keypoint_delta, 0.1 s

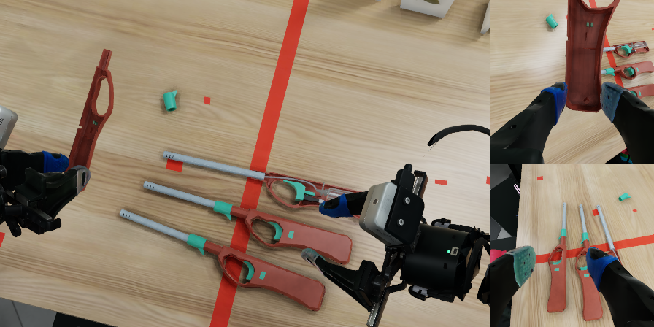R 71 737 151, -85 43 29, 37 12 92, 44. L -184 774 226, 66 59 47, 75 -45 -49, 30. Camera 902, 0 96 29, 100 0 0

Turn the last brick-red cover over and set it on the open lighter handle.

R491483483484448503486457510 L522481474523454490554450491
